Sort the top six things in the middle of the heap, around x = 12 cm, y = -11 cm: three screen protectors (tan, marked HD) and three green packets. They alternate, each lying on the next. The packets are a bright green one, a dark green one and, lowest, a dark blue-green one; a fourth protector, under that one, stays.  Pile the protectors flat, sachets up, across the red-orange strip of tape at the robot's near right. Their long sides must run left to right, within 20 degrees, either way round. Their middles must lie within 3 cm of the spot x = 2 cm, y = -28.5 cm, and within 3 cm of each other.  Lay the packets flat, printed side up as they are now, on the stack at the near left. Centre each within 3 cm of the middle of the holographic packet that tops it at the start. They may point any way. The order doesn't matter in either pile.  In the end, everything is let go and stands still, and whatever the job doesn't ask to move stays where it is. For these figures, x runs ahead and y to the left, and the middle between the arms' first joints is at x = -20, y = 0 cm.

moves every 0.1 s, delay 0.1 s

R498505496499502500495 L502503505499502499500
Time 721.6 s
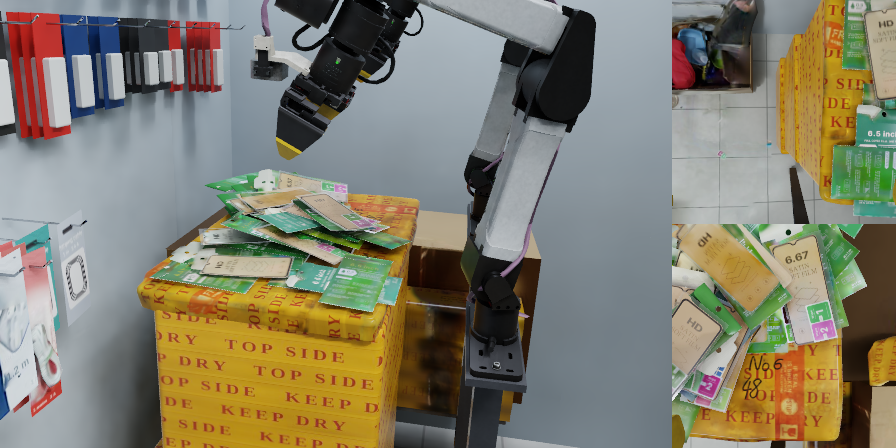C522 R515551581453588508519501598094 L486551447453588510519499598094

R497509492498503499495 L504507509499504498500
R494519484496507498495 L509514519498508496500
R492523477495511499500 L513519527497511495500
R488533469493516499500 L519524537495516493500
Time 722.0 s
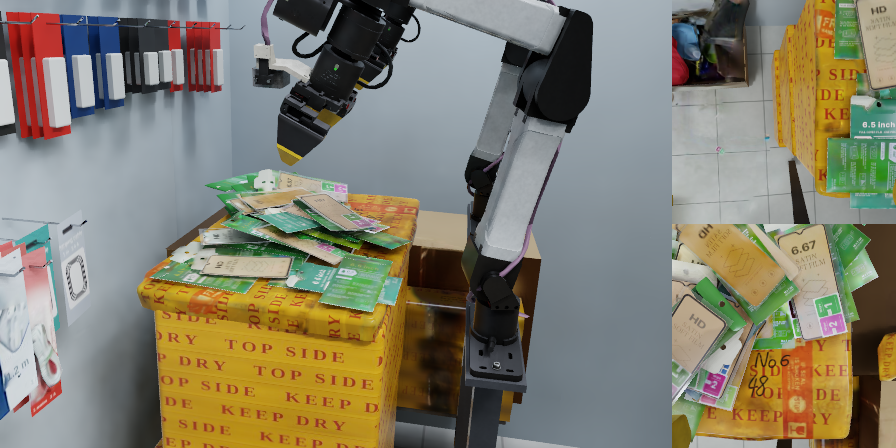C522 R514557578456590506521503598089 L488555451458590512524499597094

R485539465492521499500 L523527543494519493500
R482542463491525500500 L524530547493520492500
R479544463490528500500 L524533547493520492500
R477544464489529501500 L522531544494518492500
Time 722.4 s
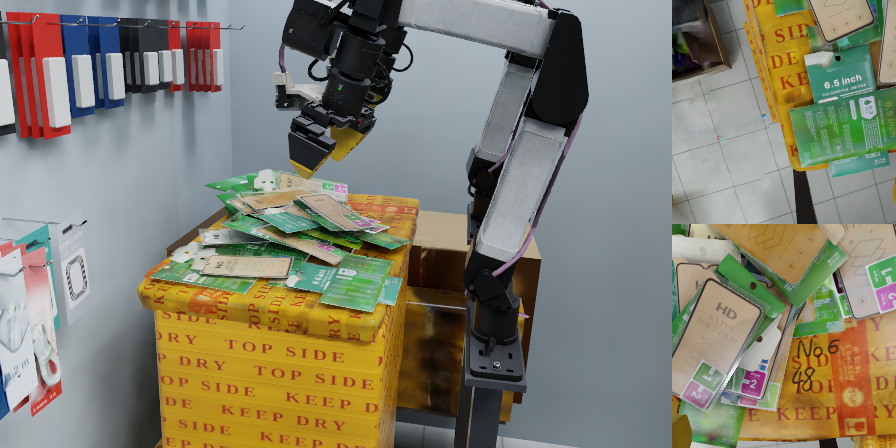C522 R511572564463593503533510594088 L496566467472595515548500588094

R474546463489530500500 L519531542494516492500
R475546464489529499500 L515529537494514492500
R475544464490528500500 L513527534495512493500
R478537469491525501500 L510522526496509495500
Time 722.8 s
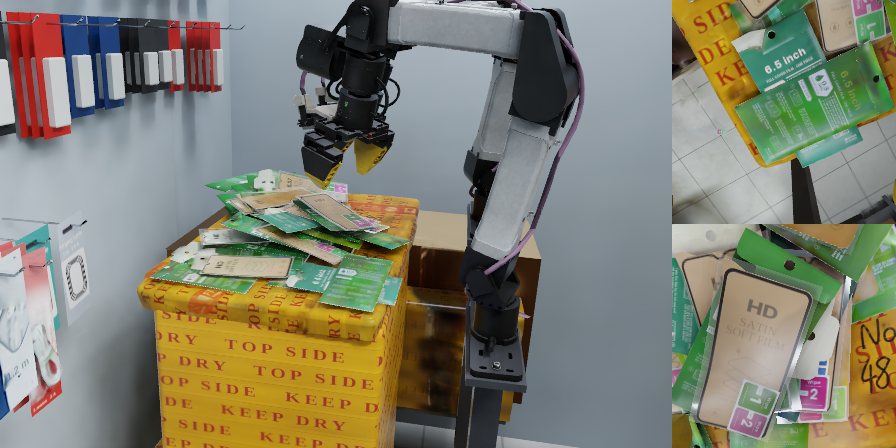C522 R505588551469595501554517582088 L503575481484598514566500575094

R480532473492523501500 L509517521497507496500
R483525479494519501500 L505512514497504497500
R486522483495516501500 L504509509498502498500
R491515489497512501500 L502506504
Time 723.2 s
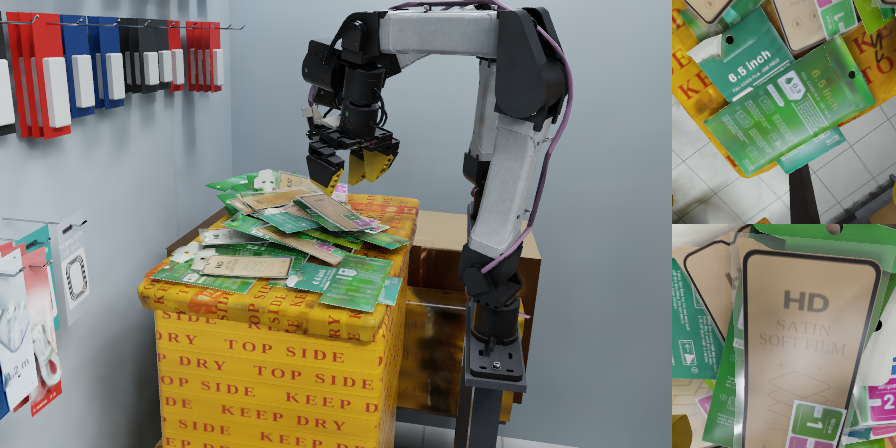C522 R500599542471596499569522569088 L506581488489599512573499568094

R494511493498509500500 L502503501
R496506497500506500500 L501502500
R498504500501504500500 L501502500
R500503501 L501502499
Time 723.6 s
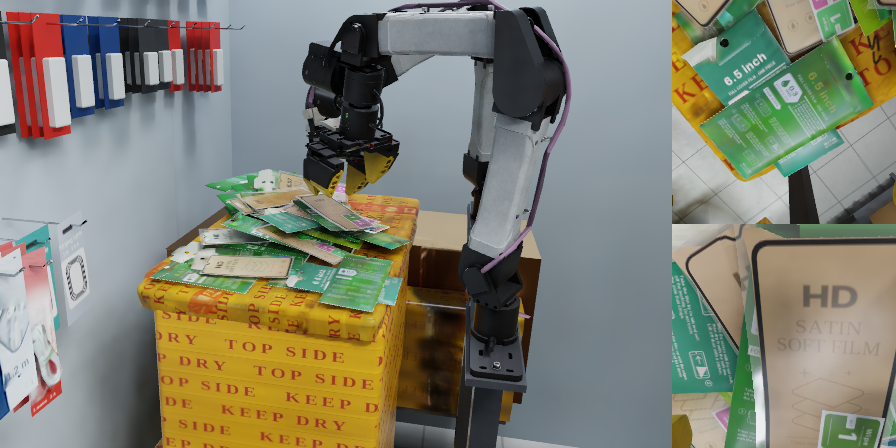C522 R498602539470595498574525563088 L506581489490599512573499568094

R501502502 L502502499
R502503502 L502502499
R502503502 L502502499
R502503502 L502502499
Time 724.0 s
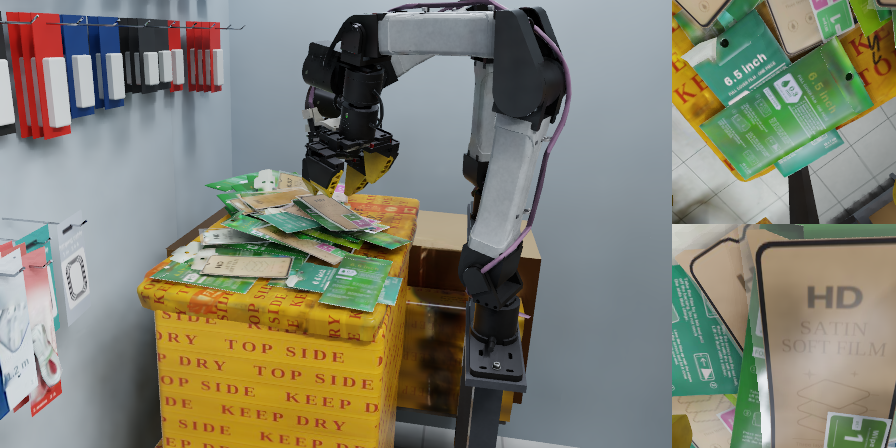C522 R498602539469595498574526562088 L506581489490599512573499568094

R502503502 L502502499
R502503502 L501502499
R503503502 L501502499
R502503502
R502502502
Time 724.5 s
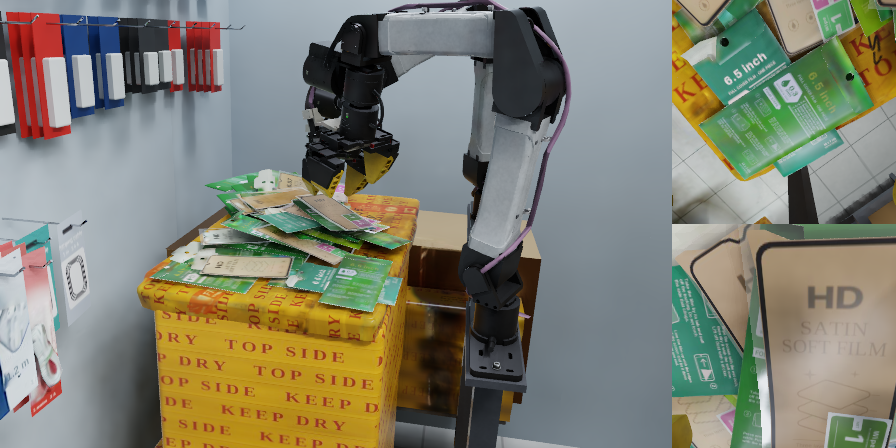C522 R498602539469595499574525562088 L506581489490599512573500569094

R502502502
R502502502
R502502502
R502502502
R502502502
R502502501
R502501501
R502501501
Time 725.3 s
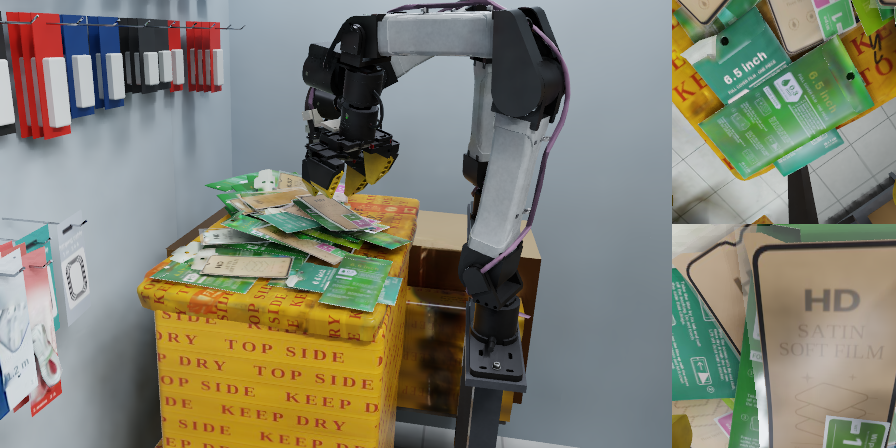C522 R498603539469595500574525562088 L506582489490599511573500569094

R502501501
R502501500
R502501501
R502501501
R503501500
R505501501500500497500
R509502502501501496500
R509503502501501495500
R508502502501501496500
R506502502500500497500
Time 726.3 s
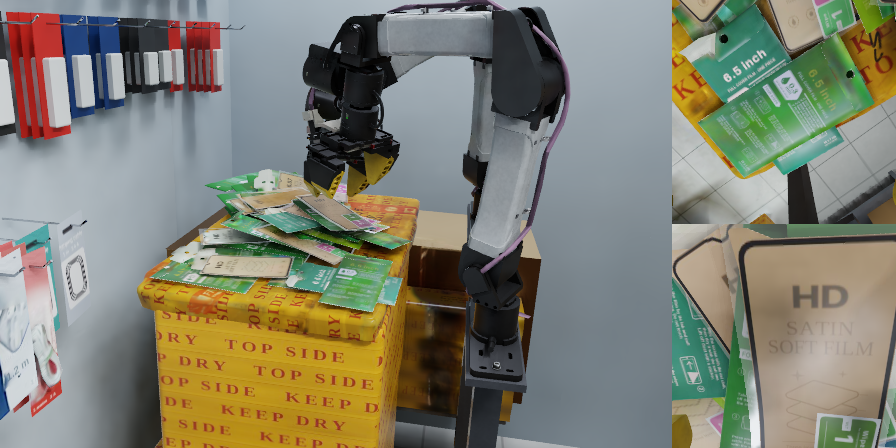C522 R499603540471596500575522562088 L507582489490599511573500569094

R504500501
R503500501
R504500500
R503500500
R503500500
R503500501
R503500501
R503500501
R503500500
R503500500
R503500500
R503499500
R503500500
R502499500
R502499500
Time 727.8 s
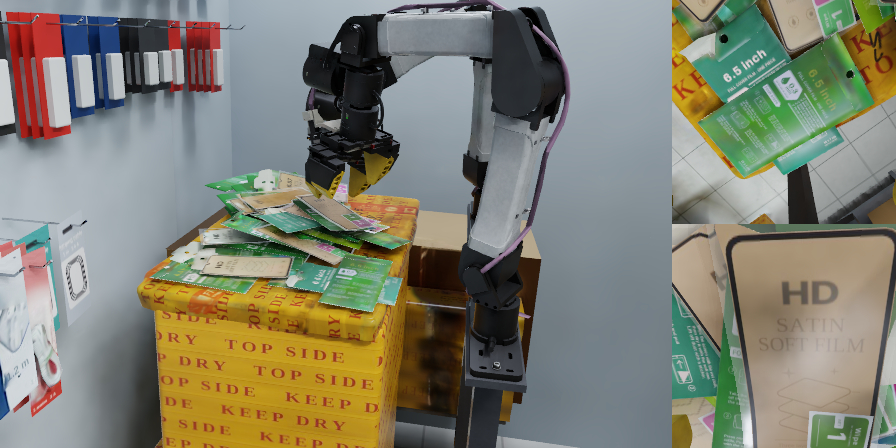C522 R500604540473596501576521562088 L507582489490599511573500569094

R502499500
R502499500
R502499500
hold
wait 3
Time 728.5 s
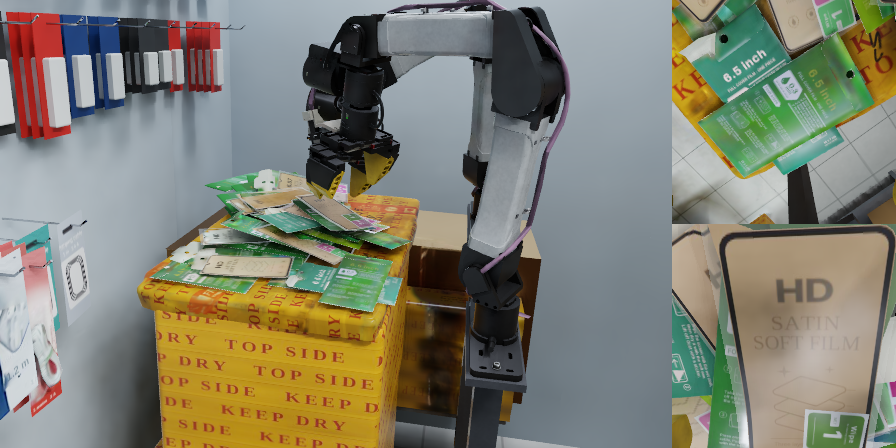C522 R500604540474596501576520562088 L507582489490599511573500569094

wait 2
R499502499500500499500
R499505499501500498500
R499506499
R498508499501500497500
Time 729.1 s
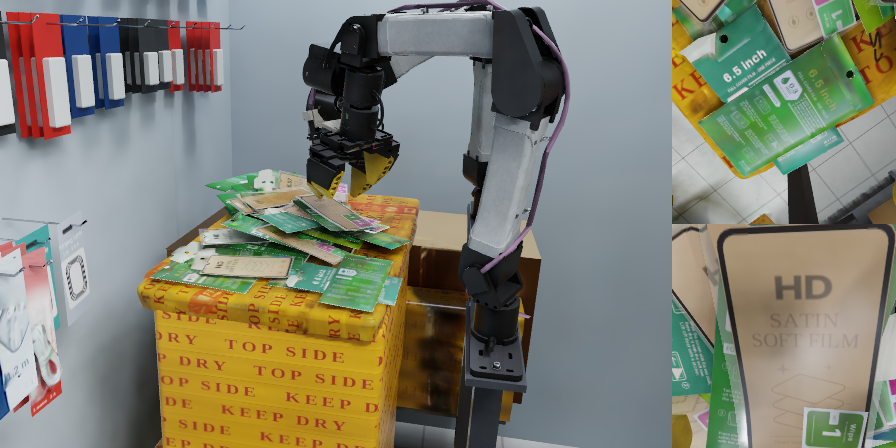C522 R501604540474597501576520562088 L507582489490599511573500569094

R498510499501500497500
R498509499501500497500
R498509499501500497500
R498509499501500497500
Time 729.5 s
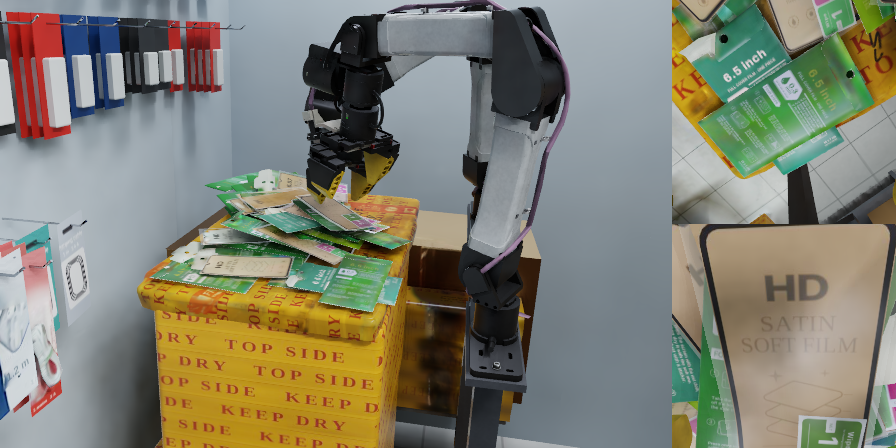C522 R501606540477597501577517562088 L507582489490599511573500569094

R498508499501500497500
R498509499501500497500
R498509499501500497500
R497508499
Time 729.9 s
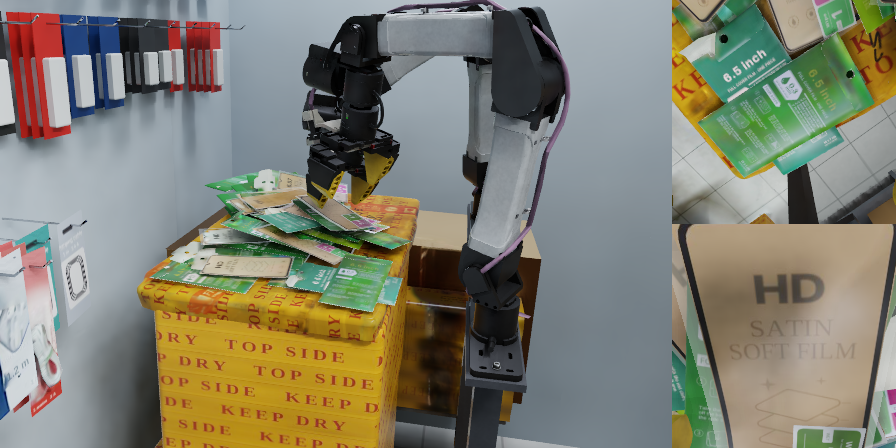C522 R501609540480598502577514562088 L507582489490599511573500569094

R498508499501500497500
R498509499501500497500
R498508499
R497508499501500498500
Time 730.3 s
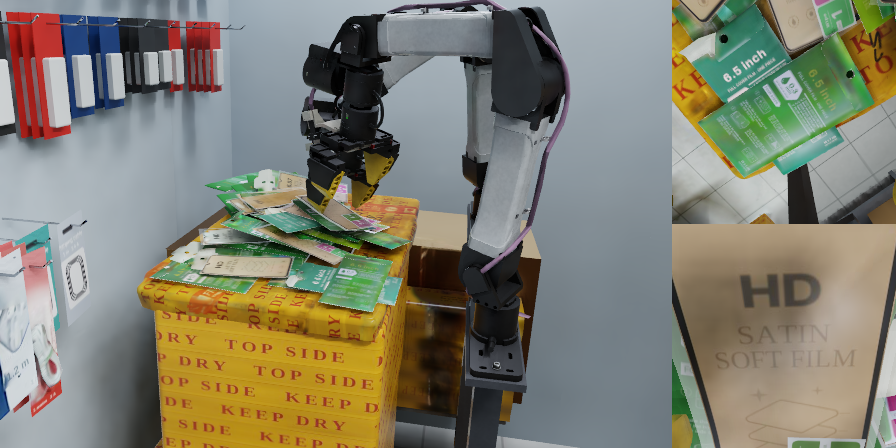C522 R502611540483598503577512562088 L507582489490599511573500569094

R497508499501500498500
R498509499501500497500
R498510499501500497500
R498509499501500497500
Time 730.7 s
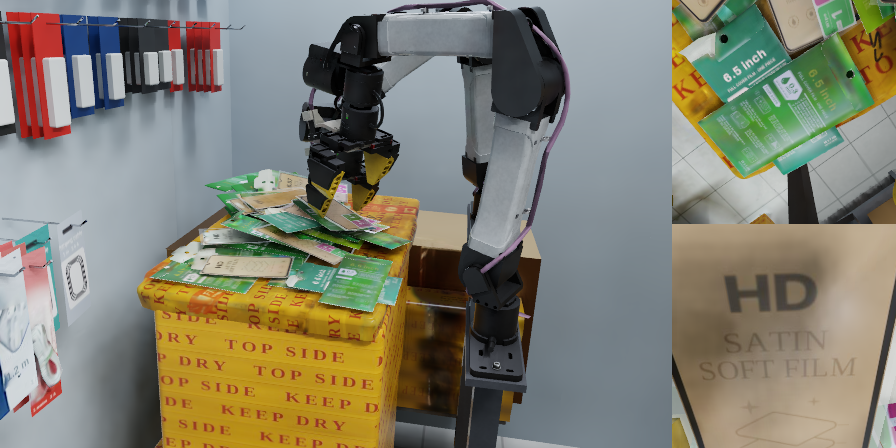C522 R502613540486599503578509562088 L507582489490599511573500569094

R497509499
R500500500500500500500
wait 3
R500500500500500500495
R500500500500500500495
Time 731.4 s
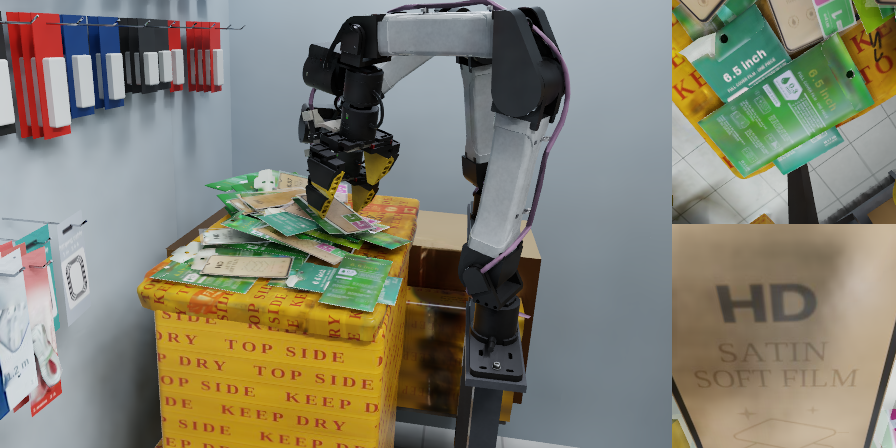C522 R502613540486599503578509562086 L507582489490599511573500569094

R500500500500500500492
R501501501501500499492
R501501501501500499492
R502501502501500499492
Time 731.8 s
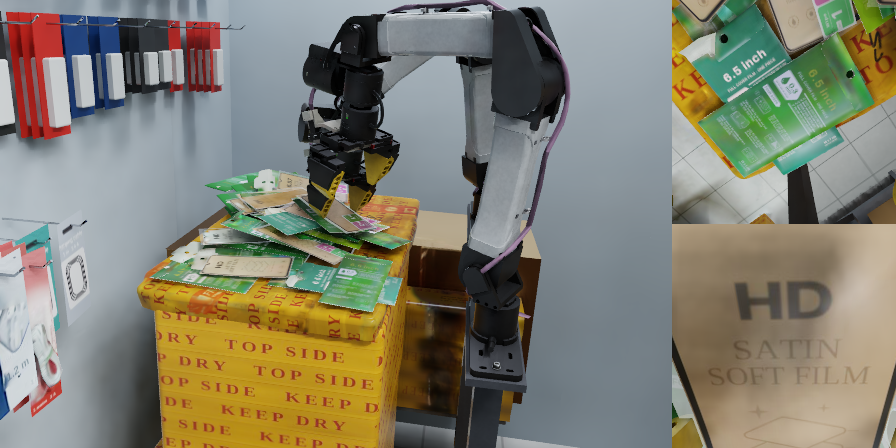C522 R502613540485599502578510562076 L507582489490599511573500569094

R502501502501500499492
R502501502501500499492
R502501501501500499495
R502501501501500499495
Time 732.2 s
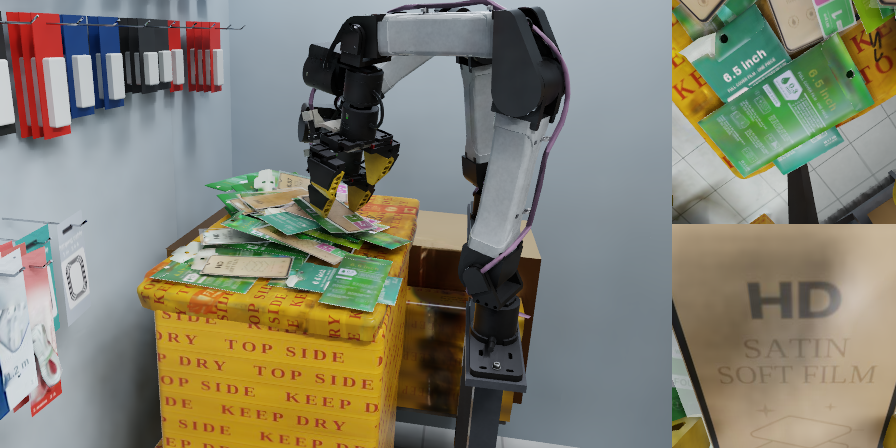C522 R501613540485599502578510562071 L507582489490599511573500569094

R502501502501500499506
R502501502
R501494501500500501500
R500488501500500504500
R502478505499503505500 L499503505499501500500
R504469509497505506500 L498505511499502500500
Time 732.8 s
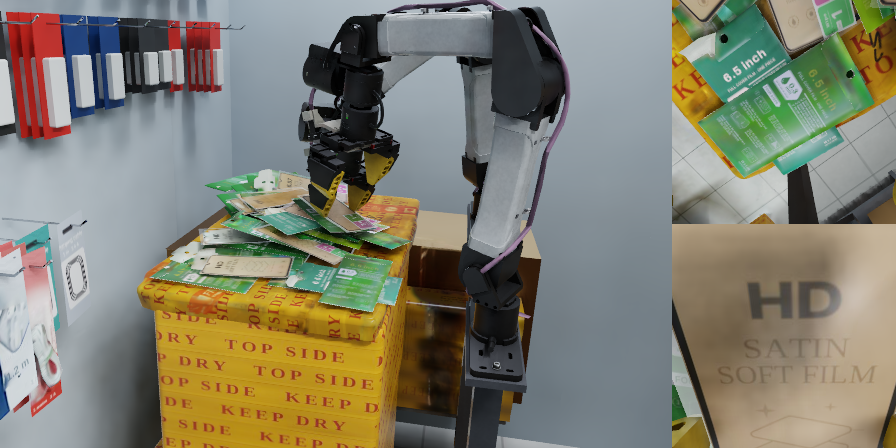C522 R502611540483599502577512562071 L507582489490599511573500569094

R514469521496513503500 L496511522498504501500
R522473532494520499500 L493514531498504503500
R533489544493527494500 L489519544498505506500
R541504550492530490500 L485521553499506507500
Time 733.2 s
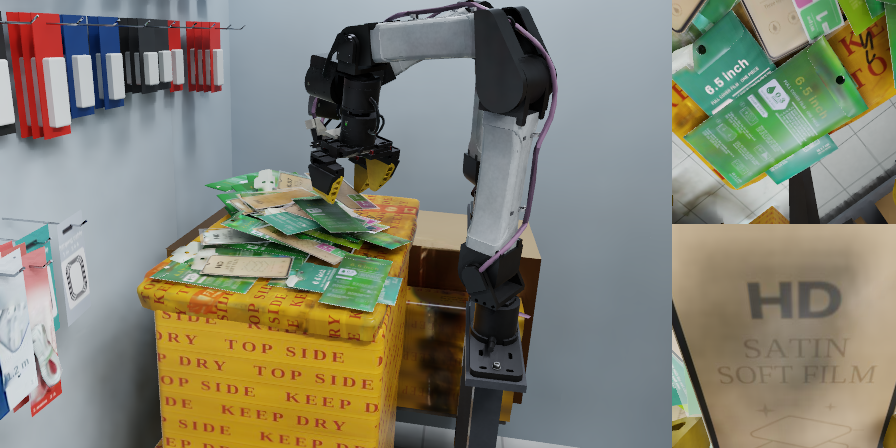C522 R505603546479598500584518552071 L508587495493600506577501564094

R546516552491532488500 L481522561499507509500
R544519551490532489500 L478521564500506510500
R541518549490531491500 L478520563500506510500
R538517548490529492500 L480519559500506509500
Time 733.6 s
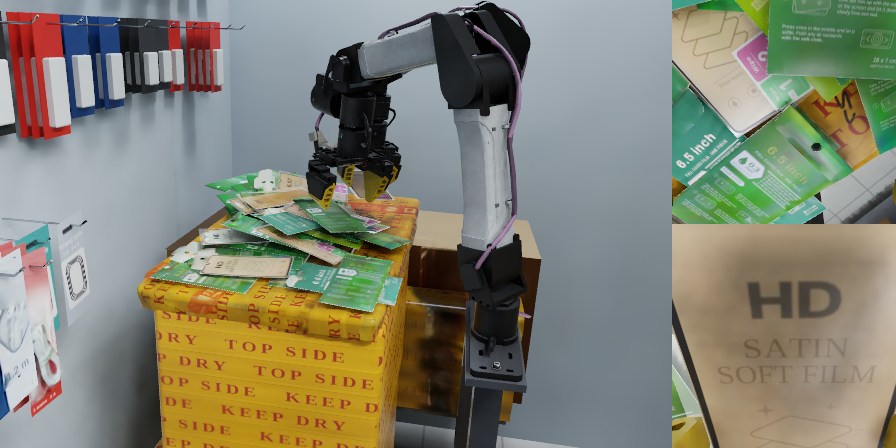C522 R519608565490600498598510518071 L506598513490599502583507555094

R531519538491524493500 L481515552500505508500
R525522529492518494500 L484513545500504508500
R516527516494510496500 L486508536501503507500
R509531509496505498500 L488506529500503506500
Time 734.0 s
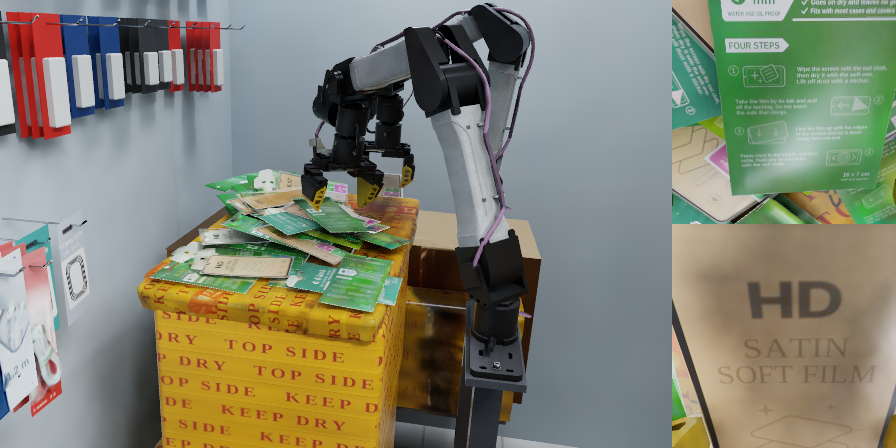C522 R530614579497600492599503488071 L502606529485599501587513548094

R501529505 L490502521500502504500
R496526504 L491500515501501504500
R494519503 L494498508
R495515503 L495497505
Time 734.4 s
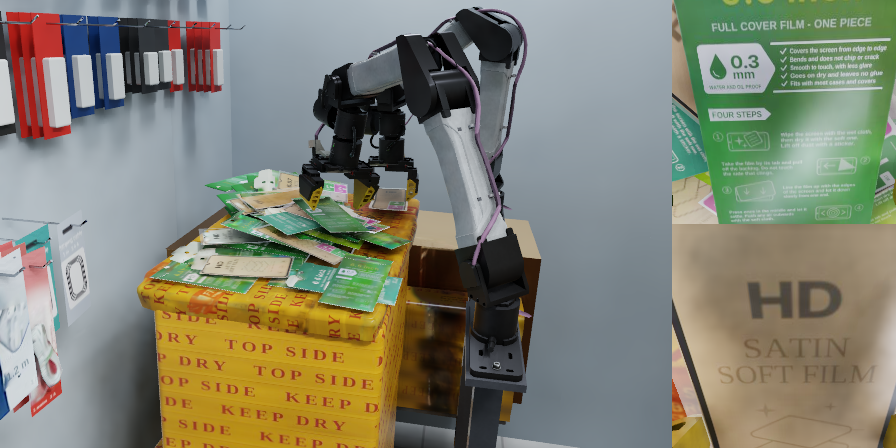C522 R533622580499599489599500486071 L501608535482598501587515546094

R496509503 L495497505
R497506502 L496497505
R498504502 L496497505
R500503501 L496497505
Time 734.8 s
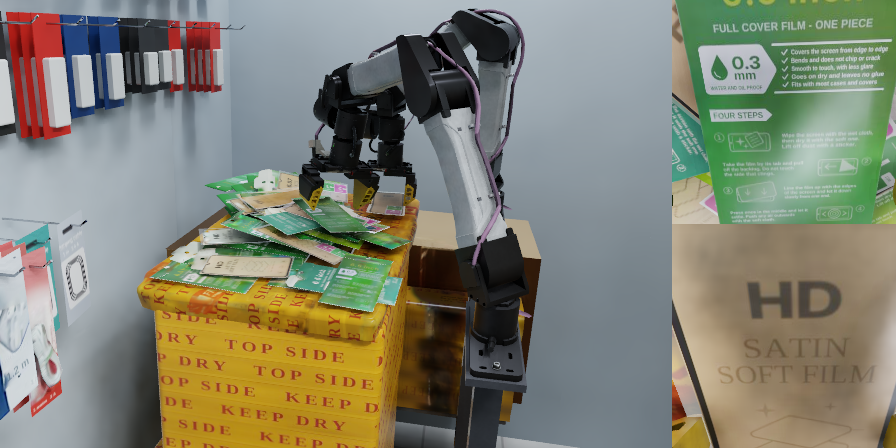C522 R531624581496599490599502486071 L501608535482598501587516546094

R500503500 L496497504
R501503500 L495497504
R501504500 L496497504
R501503500 L496497504
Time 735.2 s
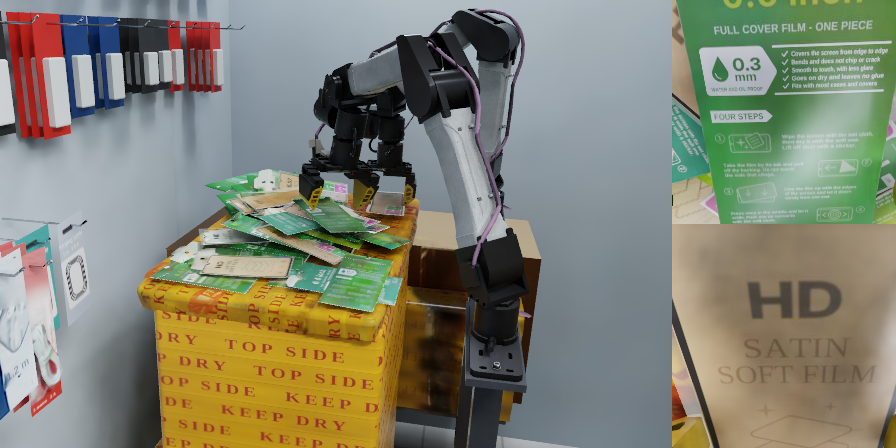C522 R531624581496599490599502486072 L500608535481598501587516546094

R501503500 L496497504
R501503500 L496497504
R501504500 L497498504
R501504500 L497498503
R501503500 L497498503
R501502500 L497498503
R501502500 L497498503
R501502500 L497498503
R501502500 L497498503
R501502500 L497498503
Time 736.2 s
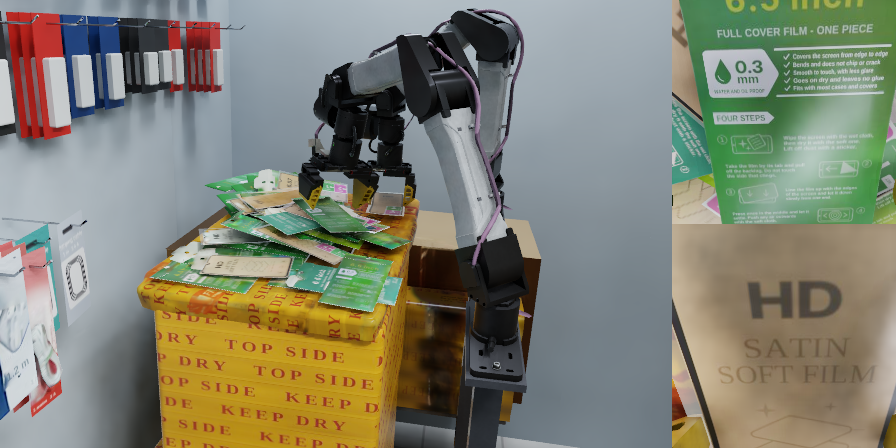C522 R531624581496599490599502486072 L500608535481598501587516546094

R501502500 L498499502
hold
hold
hold
R500501500499500499516 L502500502
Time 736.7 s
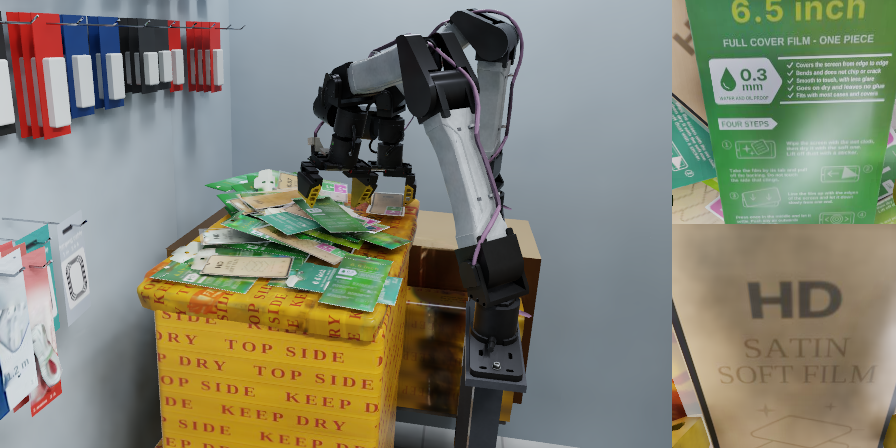C522 R531625581496599489599502486072 L500607536480598502587517546094

R500501500500500499516 L503500503500498500500
R501502500500500499511 L503500503
R503502499 L502500501
R503502499
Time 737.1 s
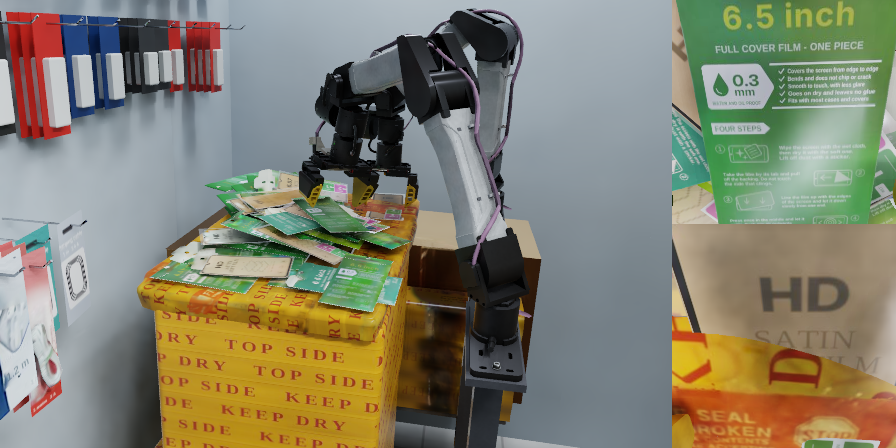C522 R531624581495599489599503486086 L500607537480598502587517546094

R503502499
R503502499
R503502499
R503502499
